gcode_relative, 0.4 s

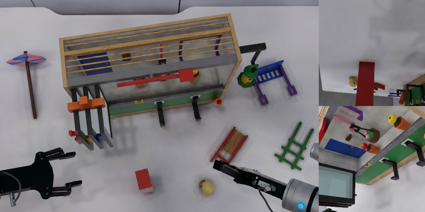R 253 -122 137, 43 77 -47, 7 -55 -83, 16. L 251 185 131, 23 -89 -39, 96 27 -7, 54. Camera 156 4 868, 30 0 -96, -1 -100 0

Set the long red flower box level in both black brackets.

T1 G91 G1 X-26.4 Y25.3 Z-1.1 A11.0 B0.9 C-0.1 S16.9
T2 G91 G1 X22.8 Y41.7 Z7.8 A4.6 B3.1 C0.6 S54.0
